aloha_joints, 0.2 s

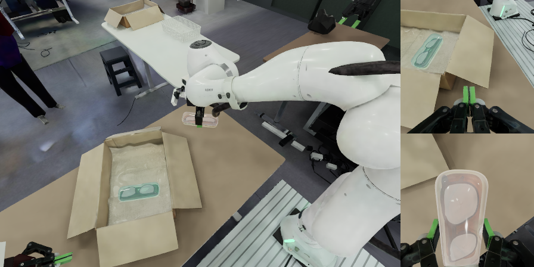R joints 5 5 0 -113 0 118 -36, 575 -358 132, 0 1 -100, 67 -74 -1, 61. L joints -80 -41 78 -138 -17 120 108, 422 254 146, -20 -79 -58, -97 24 0, 0. Camera 154 1 752, 47 -40 -79, -65 -76 0
[-1.401, -0.708, 1.358, -2.410, -0.300, 2.099, 1.879, 0.00, 0.086, 0.095, 0.003, -1.967, -0.002, 2.057, -0.629, 0.74]

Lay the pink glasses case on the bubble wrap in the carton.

[-1.401, -0.708, 1.358, -2.410, -0.300, 2.099, 1.879, 0.00, 0.120, 0.126, 0.031, -1.924, -0.016, 2.040, -0.587, 0.26]
